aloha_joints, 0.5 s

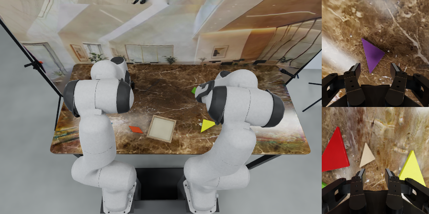R joints -7 12 -6 -144 3 156 26, 455 -330 69, 0 0 -100, -100 -6 0, 37. L joints -11 22 10 -127 -8 149 -78, 550 219 65, 0 0 -100, 61 -79 0, 56. Camera -139 9 1144, 48 -1 -88, -1 -100 1
[-0.192, 0.391, 0.173, -2.220, -0.136, 2.603, -1.353, 0.66, -0.119, 0.206, -0.107, -2.512, 0.053, 2.716, 0.452, 0.44]

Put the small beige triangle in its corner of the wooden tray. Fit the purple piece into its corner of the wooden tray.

[-0.205, 0.415, 0.196, -2.189, -0.142, 2.590, -1.446, 0.66, -0.120, 0.249, -0.125, -2.459, 0.077, 2.700, 0.556, 0.44]
